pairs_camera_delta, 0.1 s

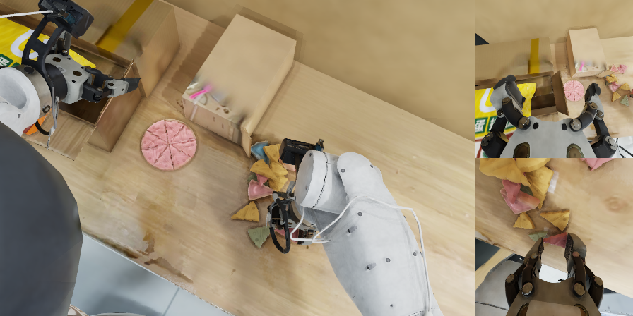R 87 119 962, -20 33 92, 97 20 14, 43. L -207 -154 869, 48 -42 77, 82 54 -22, 120. Camera 965, 0 -37 -93

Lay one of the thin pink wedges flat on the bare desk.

R: position x=-10 y=+4 z=-16 rotation rx=-0.1 ry=-1.8 rz=-7.4 grip=-11
